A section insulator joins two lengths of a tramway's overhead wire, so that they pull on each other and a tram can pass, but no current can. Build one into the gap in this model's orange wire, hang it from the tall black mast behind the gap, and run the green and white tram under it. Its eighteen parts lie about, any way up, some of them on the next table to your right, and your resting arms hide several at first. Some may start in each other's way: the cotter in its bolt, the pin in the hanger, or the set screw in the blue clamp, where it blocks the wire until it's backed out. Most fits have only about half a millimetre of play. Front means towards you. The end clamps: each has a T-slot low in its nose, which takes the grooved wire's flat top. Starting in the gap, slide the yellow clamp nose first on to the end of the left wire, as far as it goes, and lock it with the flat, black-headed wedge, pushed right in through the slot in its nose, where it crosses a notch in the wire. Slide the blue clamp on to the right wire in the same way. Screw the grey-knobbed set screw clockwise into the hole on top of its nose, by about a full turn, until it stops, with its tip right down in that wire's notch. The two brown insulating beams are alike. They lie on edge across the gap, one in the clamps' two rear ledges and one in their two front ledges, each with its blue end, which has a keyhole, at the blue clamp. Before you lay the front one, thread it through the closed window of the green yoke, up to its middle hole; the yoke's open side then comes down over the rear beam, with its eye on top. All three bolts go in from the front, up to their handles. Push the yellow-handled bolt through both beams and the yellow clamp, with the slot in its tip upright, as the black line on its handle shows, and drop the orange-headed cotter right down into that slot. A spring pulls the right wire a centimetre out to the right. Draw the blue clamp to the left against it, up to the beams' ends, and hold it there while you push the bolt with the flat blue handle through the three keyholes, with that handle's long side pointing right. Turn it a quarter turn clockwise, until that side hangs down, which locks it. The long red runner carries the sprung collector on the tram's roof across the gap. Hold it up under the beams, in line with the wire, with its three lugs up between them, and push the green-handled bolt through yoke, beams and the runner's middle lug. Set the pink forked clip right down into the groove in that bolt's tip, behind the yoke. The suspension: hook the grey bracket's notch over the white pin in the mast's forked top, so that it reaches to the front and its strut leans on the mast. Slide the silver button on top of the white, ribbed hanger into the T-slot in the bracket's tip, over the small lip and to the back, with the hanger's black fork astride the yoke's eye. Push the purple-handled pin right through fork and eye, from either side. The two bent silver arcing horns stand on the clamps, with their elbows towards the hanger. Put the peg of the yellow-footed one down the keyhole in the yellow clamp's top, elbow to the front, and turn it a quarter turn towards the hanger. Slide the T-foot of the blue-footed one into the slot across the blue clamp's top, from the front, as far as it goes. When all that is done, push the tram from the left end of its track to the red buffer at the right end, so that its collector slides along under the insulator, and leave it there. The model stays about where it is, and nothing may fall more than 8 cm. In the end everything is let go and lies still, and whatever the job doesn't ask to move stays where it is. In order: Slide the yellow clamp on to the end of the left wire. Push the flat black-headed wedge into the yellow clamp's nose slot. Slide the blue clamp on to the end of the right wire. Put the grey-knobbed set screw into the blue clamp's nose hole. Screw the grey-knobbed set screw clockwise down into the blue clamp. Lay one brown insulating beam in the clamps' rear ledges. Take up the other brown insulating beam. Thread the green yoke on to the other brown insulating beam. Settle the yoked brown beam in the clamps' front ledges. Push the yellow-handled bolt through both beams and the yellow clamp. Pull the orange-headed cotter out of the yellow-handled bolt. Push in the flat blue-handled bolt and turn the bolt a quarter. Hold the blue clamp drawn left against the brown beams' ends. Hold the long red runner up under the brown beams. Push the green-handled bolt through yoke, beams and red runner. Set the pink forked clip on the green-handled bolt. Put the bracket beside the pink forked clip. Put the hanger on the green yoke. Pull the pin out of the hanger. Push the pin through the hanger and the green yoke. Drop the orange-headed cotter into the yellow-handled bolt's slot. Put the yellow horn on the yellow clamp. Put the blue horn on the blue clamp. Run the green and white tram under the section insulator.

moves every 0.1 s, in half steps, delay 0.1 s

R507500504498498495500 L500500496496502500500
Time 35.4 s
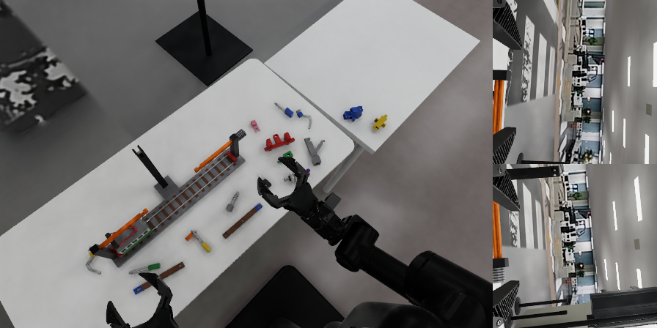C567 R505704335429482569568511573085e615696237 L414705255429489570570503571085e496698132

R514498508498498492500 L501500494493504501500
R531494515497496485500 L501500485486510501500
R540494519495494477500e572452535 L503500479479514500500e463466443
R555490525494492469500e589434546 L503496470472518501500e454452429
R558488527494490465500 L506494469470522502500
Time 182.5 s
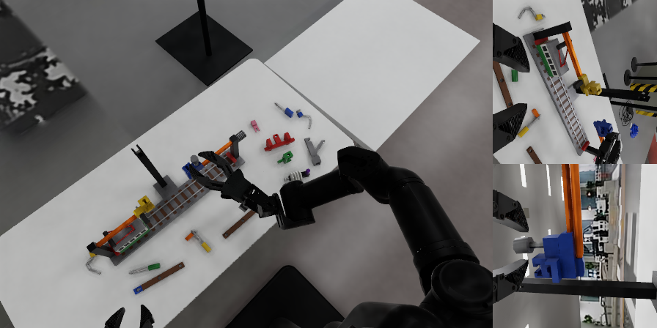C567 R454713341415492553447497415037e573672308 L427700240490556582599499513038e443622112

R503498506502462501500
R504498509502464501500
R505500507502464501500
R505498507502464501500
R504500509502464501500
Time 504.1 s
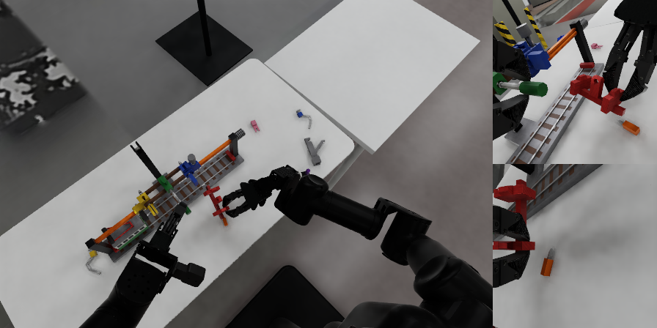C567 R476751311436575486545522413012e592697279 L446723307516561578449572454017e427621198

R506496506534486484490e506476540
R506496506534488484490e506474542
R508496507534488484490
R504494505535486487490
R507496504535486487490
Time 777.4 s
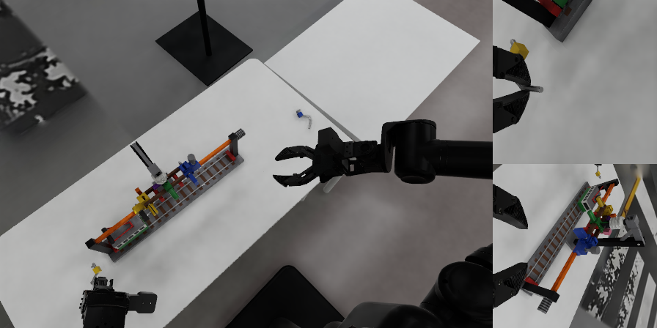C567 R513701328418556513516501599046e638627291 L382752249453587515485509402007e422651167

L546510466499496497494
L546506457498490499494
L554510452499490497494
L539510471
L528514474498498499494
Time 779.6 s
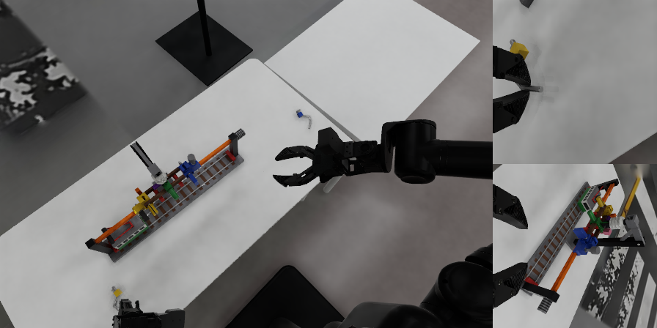C567 R513701328418556513516501599046e638627291 L399760235452587511496510401007e424656158

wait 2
L500504500
L502508501
L502512501498502499494
L502514501
L501510498
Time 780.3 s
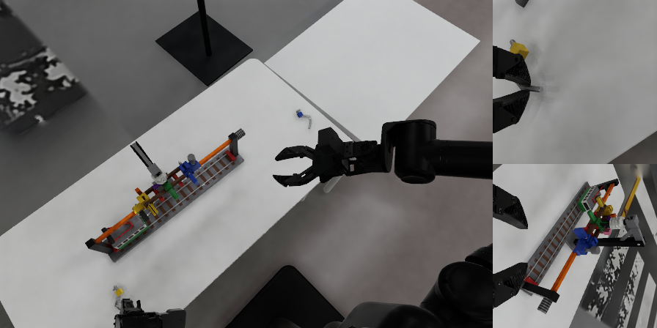C567 R513701328418556513516501599046e638627291 L399761235452587511495509401006e425657159

L501510498
L499510497498500499494
L500508500
L500506500
hold
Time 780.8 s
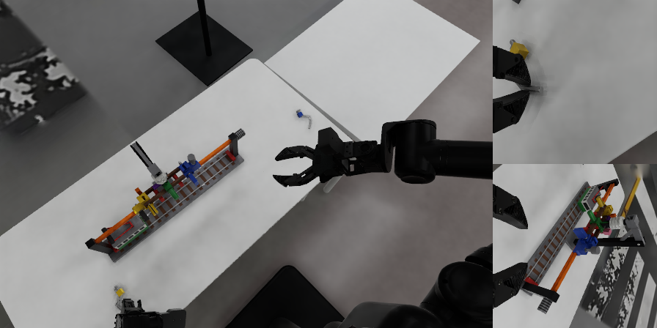C567 R513701328418556513516501599046e638627291 L399763235453587510494508401006e425658160

hold
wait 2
L501500498500500500514
L500500500500500500514
L500500500500500500512
L500500500500500500507
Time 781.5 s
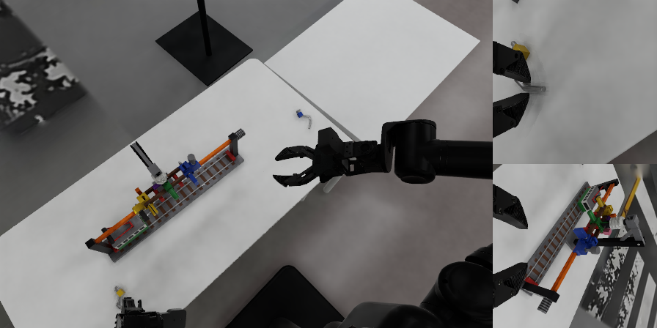C567 R513701328418556513516501599046e638627291 L399764235453588510494508401015e425658160

hold
hold
hold
hold
L503494499
L505486498
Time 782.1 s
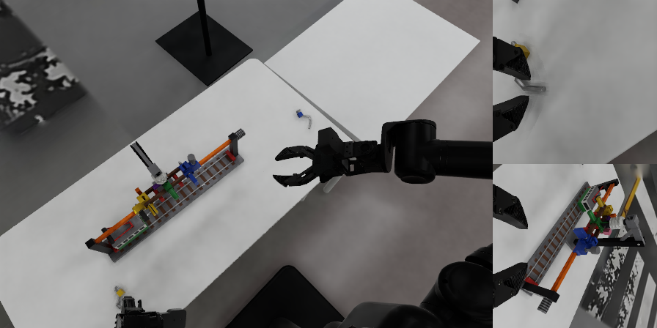C567 R513701328418556513516501599046e638627291 L399764235453588510494508401020e425658160

L506476497
L504466500
L506464501
L507462499
L504468500
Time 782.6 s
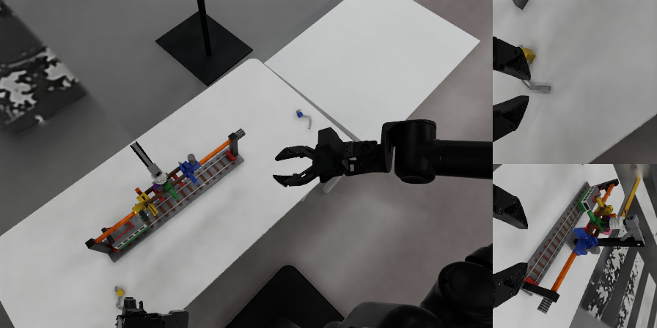C567 R513701328418556513516501599046e638627291 L402758234453588510494508400020e424656158

L504476502
L499486502
L497492501
L495494502
L495494502
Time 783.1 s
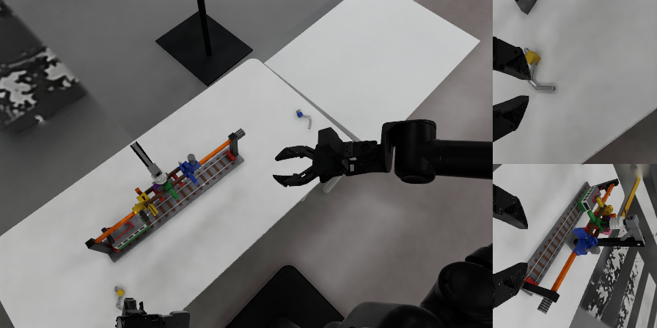C567 R513701328418556513516501599046e638627291 L403755234453588510494508401020e424654156

L495494502
L496496500
L497496501
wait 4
L497500501499504502500
L497500501499510502500
L496502500499518502500
L493504501501524503500
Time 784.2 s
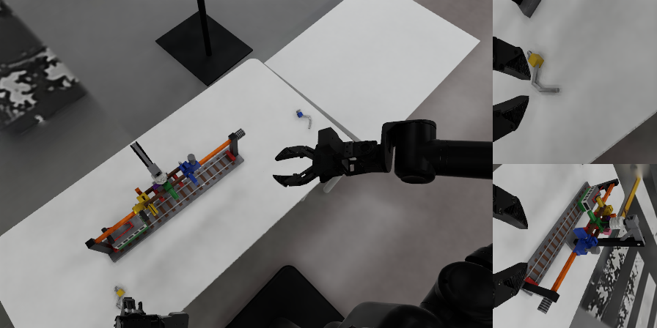C567 R513701328418556513516501599046e638627291 L402754235453587512489508401020e424653155

L493504501501532503500
L491504500498536504500
L489504499498536504500
L488504500500538504500
L488504498500538504500
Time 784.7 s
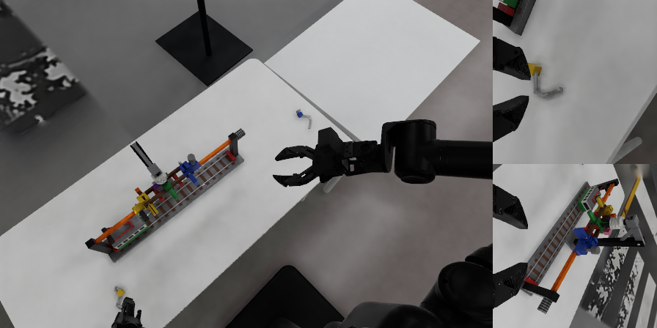C567 R513701328418556513516501599046e638627291 L400754236456586527460508409020e424649149

L489504496498536504500
L490504497498536504500
L489504499500536504500
L489504496500536504500
L489504496498536504500
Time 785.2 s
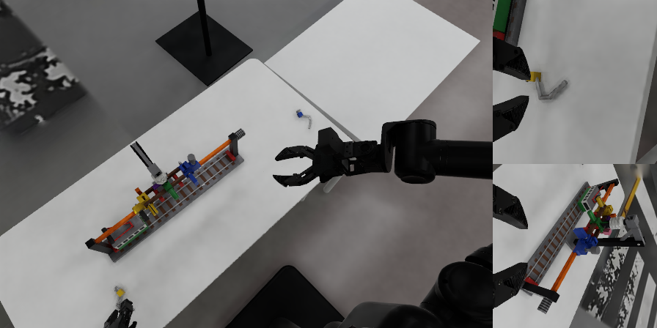C567 R513701328418556513516501599046e638627291 L398755237464584541432507427020e424644144

L489504496498536504500
L488504498498536504500
L489506496498536504500
L489506496498536504500
L489506494498536504500
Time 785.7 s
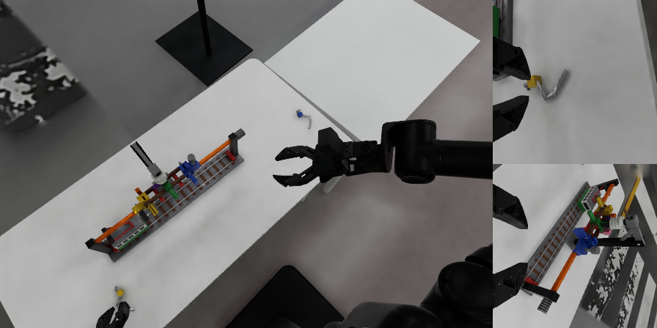C567 R513701328418556513516501599046e638627291 L397755238476583551413504451020e424642143

L489506496500536504500
L490506497500536504500
L490506497498536504500
L489504499498536504500
L489504499500536504500
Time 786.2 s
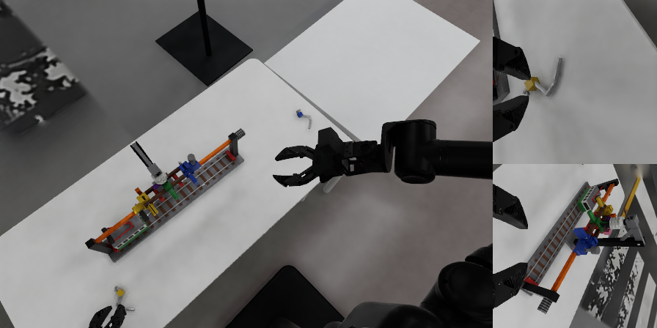C567 R513701328418556513516501599046e638627291 L394755238493582557401501486020e423641145

L489506496500536504500
L489508496498536504500
L489506496498532504500
L491506495498528504500
L495508493498520504500
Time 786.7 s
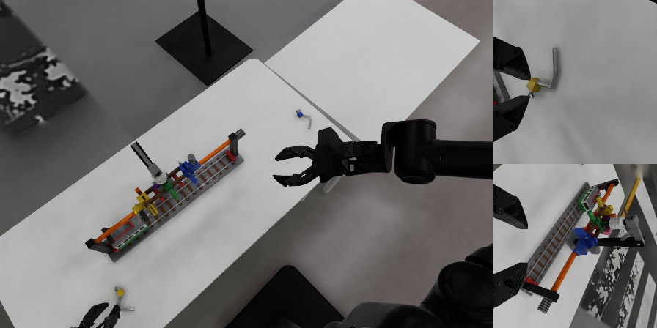C567 R513701328418556513516501599046e638627291 L392755239508582557402497518020e422642150

L497510494497512501500
L501510494498506499500
L503508495
L504508493
L504506493
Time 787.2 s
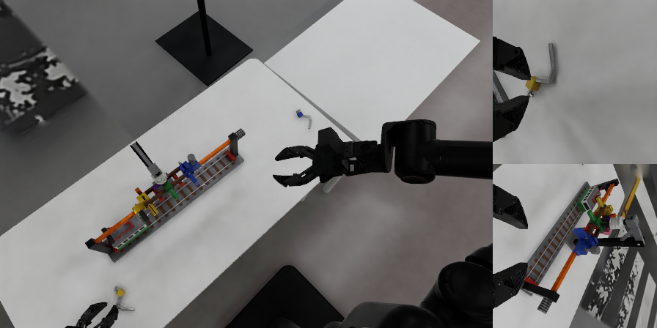C567 R513701328418556513516501599046e638627291 L391755239511582557403496525020e422643152

L504506493
L503506495
L502504496
hold
hold
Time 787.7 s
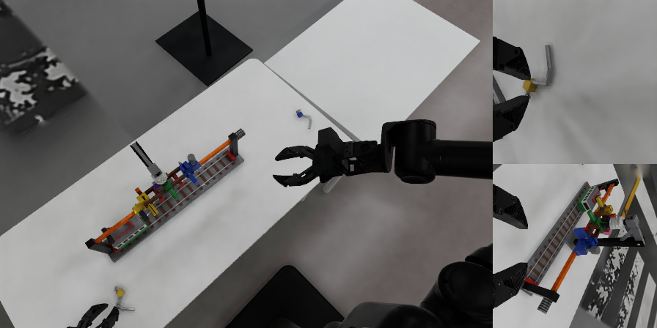C567 R513701328418556513516501599046e638627291 L392756238512582556403496526020e422643152

hold
L503504504
L505510507498502499500
L508518511496502500500
L509522512494502499500
L508524511
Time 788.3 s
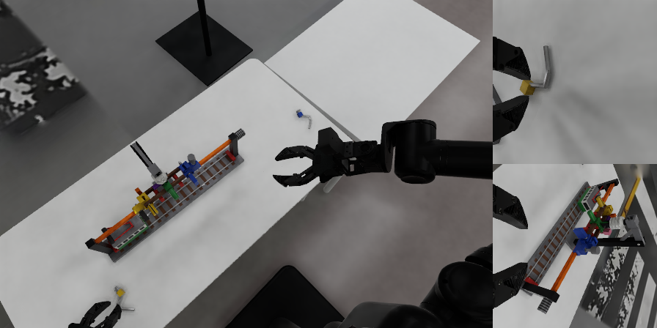C567 R513701328418556513516501599046e638627291 L393759239513583554404497527020e421644155

L504522509498502499500
L502520505
L501518507
L501516507
L501512507
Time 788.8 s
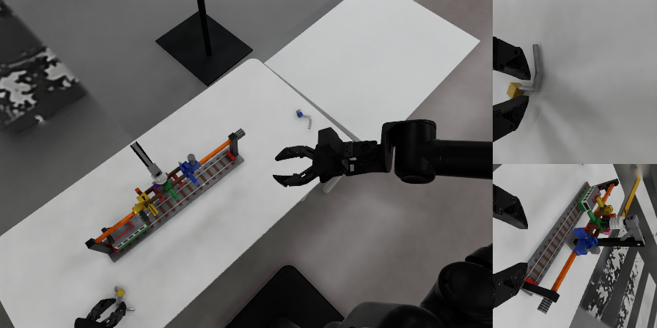C567 R513701328418556513516501599046e638627291 L394764241514584552404498529020e421647159

L499508506
L498506504
L499504502500498500480
L501504498498498499480
L501506498497500501485
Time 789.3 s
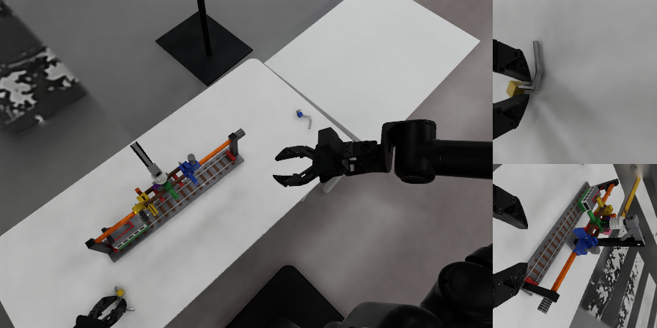C567 R513701328418556513516501599046e638627291 L394765243514583553404498528011e422648161

L500506496497500501494
L501506494497500501494
L501506494497500501494
L501504494
L501500494
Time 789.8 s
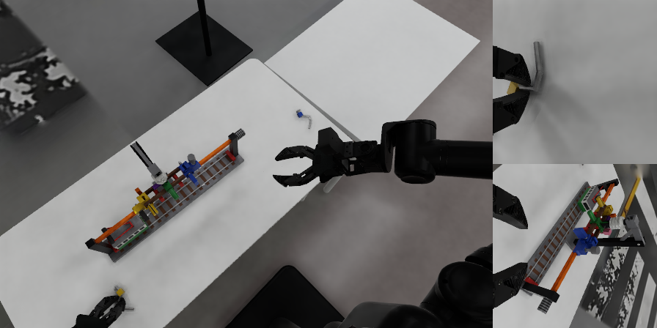C567 R513701328418556513516501599046e638627291 L394765243514584553404498528006e422648161

L501492494
L500486496
L496474498
L495464502
L493456501
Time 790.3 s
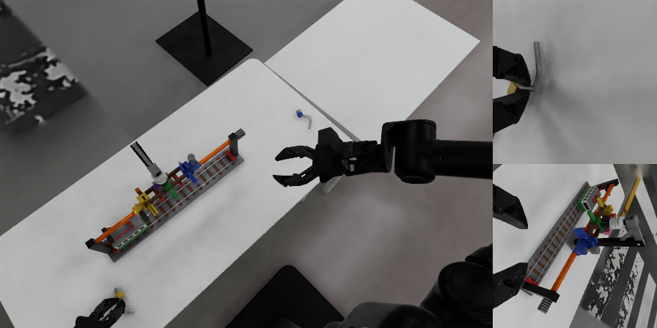C567 R513701328418556513516501599046e638627291 L395762241514585551404499529006e421646159

L496454500
L496460500
L497468501
L498482504
L498490504
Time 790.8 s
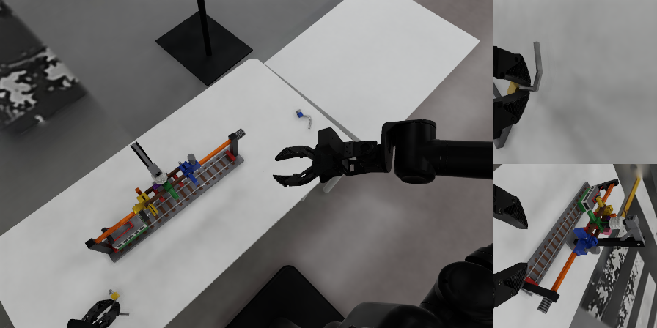C567 R513701328418556513516501599046e638627291 L394755240514584552404499529006e421641155

L498494504
L498494504
L496494503
L496494503
L498496504
L499496502
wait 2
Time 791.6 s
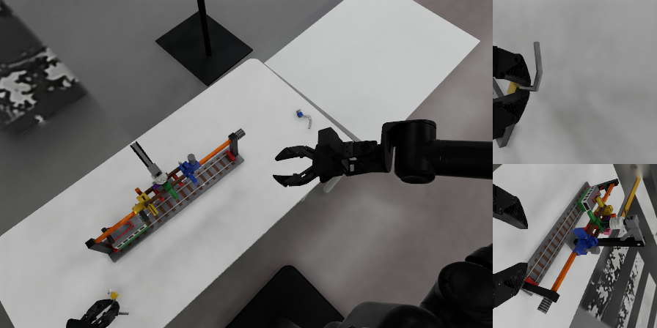C567 R513701328418556513516501599046e638627291 L394754241514584552404498529006e421640155

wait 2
L502496505502496496494
L503492511503490495494
L506486519502484492494
L509480525501478489494
L511468538503472486494
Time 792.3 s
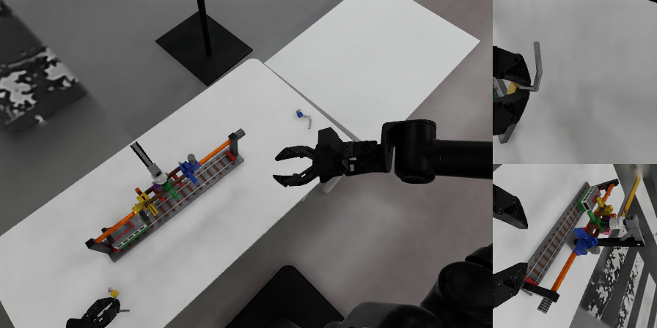C567 R513701328418556513516501599046e638627291 L395752243513583554402503520006e421640154

L514464542504470484494
L514462544505470482494
L514462544503468481494
L514462544502470480494
L516462545503472479494
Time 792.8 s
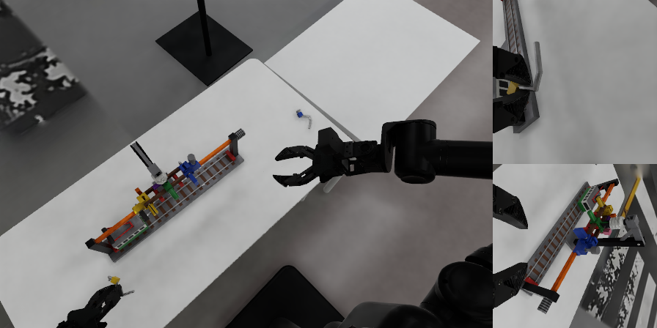C567 R513701328418556513516501599046e638627291 L398744253511580559402519491006e421638155

L516462545504472477494
L515464543504472477494
L514466544502472476494
L514466544502474476494
L515466543502476476494
